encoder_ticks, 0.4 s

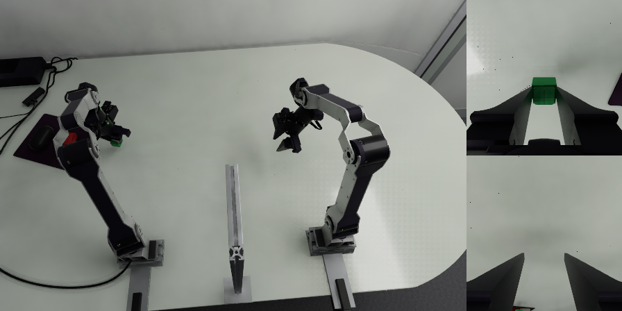R joints 9 104 71 -54 -25 -84, 314 -163 102, -4 42 -91, -100 -8 0, 48. L joints 18 120 89 -55 2 33, 393 412 63, 9 -1 -100, 27 96 1, 31. Camera -199 5 913, 51 -2 -86, -6 -100 -2
2151,3235,2851,1439,1764,1090,48,2249,3414,3061,1427,2074,2427,31

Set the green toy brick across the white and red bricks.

2151,3235,2851,1439,1764,1090,48,2406,3553,3300,1324,2080,2472,0
